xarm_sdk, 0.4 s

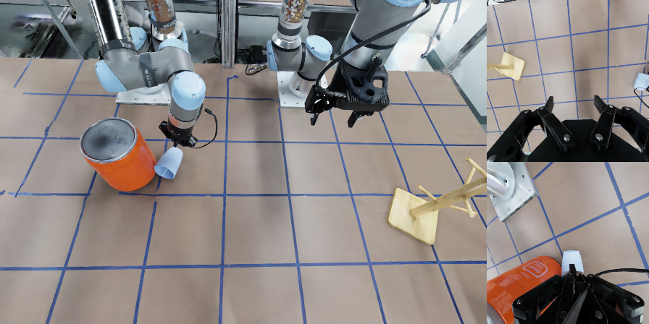R 410 -171 124, -12 -30 -95, 36 88 -32, 0. L 508 262 369, 7 4 -100, -7 -100 -4, 87. Camera 860 17 805, -49 6 -87, 2 100 6
right.set_servo_cartesian([410.1, -170.7, 123.5, -161.4, 0.4, 157.6])
right.set_gripper_position(2)
left.set_servo_cartesian([507.8, 261.8, 369.0, -177.7, -3.8, -4.1])
left.set_gripper_position(843)

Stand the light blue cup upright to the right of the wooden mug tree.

right.set_servo_cartesian([408.2, -180.5, 102.5, -165.6, 3.8, 160.2])
right.set_gripper_position(639)
left.set_gripper_position(850)
